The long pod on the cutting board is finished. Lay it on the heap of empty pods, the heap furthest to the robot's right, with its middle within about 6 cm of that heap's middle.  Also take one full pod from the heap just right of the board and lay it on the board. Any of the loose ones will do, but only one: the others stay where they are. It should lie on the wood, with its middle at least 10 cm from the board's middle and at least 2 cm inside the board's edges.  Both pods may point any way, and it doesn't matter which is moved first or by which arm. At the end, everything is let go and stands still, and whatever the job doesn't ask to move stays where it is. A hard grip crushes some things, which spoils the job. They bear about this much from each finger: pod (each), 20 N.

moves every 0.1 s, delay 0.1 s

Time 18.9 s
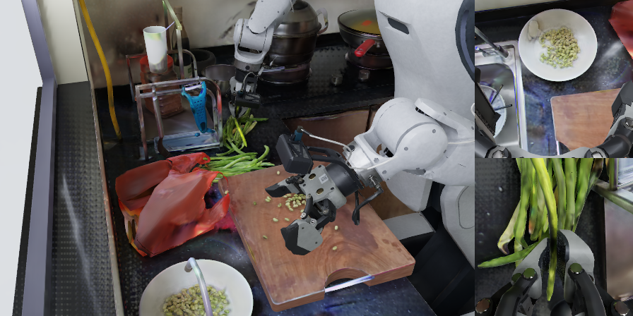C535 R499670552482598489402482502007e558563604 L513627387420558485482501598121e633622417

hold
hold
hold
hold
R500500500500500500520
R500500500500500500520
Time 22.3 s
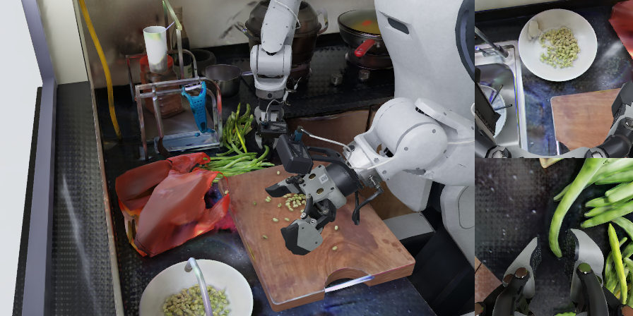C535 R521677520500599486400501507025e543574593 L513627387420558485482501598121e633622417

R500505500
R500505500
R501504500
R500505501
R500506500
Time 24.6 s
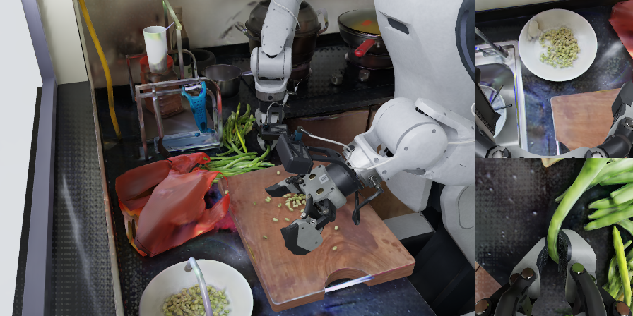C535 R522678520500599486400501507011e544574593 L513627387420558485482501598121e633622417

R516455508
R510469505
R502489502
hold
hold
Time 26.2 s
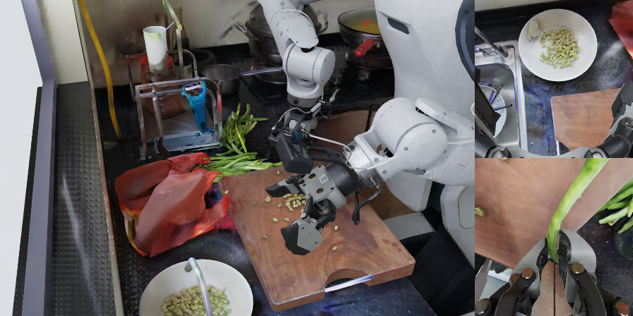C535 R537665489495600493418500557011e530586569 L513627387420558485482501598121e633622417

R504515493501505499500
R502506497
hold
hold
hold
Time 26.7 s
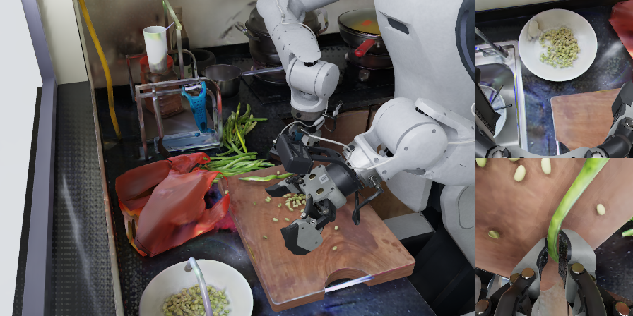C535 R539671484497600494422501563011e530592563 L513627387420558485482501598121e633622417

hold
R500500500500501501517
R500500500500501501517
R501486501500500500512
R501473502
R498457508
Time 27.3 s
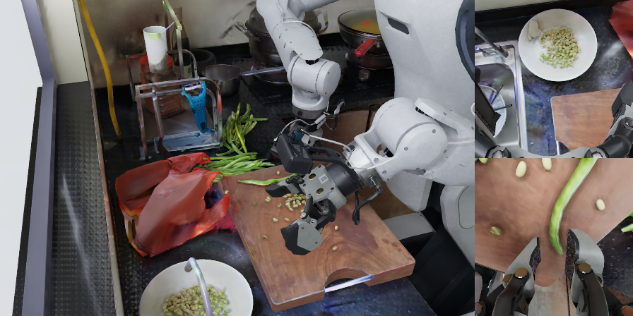C535 R540668484497600495423501563026e530590563 L513627387420558485482501598121e633622417

R497448514
R496456514
R496468512e494471514
R498484508e496480508
R495493503
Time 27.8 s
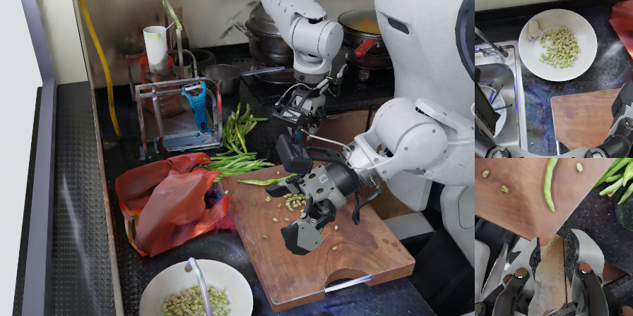C535 R540649489497600494423501563026e527579569 L513627387420558485482501598121e633622417

R498499501
hold
hold
hold
hold
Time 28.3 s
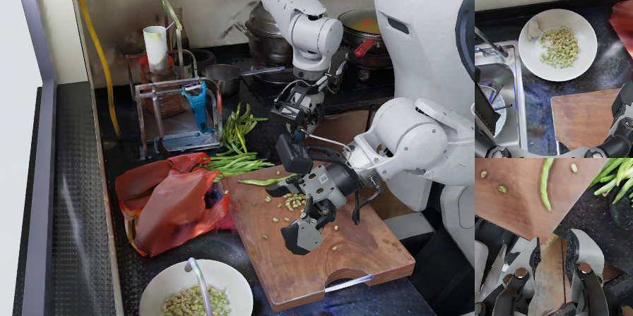C535 R539648490496600494423501563026e526578569 L513627387420558485482501598121e633622417

hold
hold
hold
hold
hold
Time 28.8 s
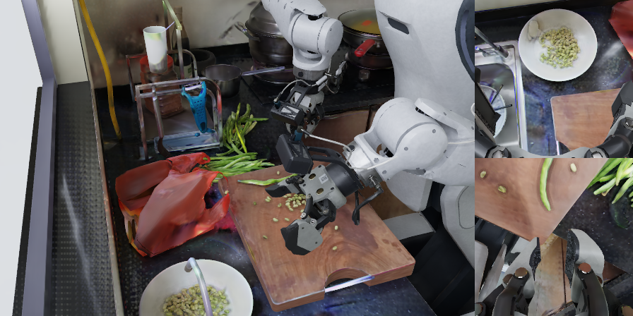C535 R539648490496600494423501564026e526577569 L513627387420558485482501598121e633622417

hold
hold
hold
hold
hold
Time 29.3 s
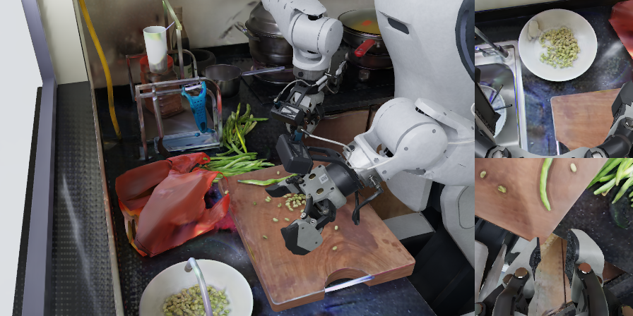C535 R539648490496600494423501564026e526577569 L513627387420558485482501598121e633622417

done
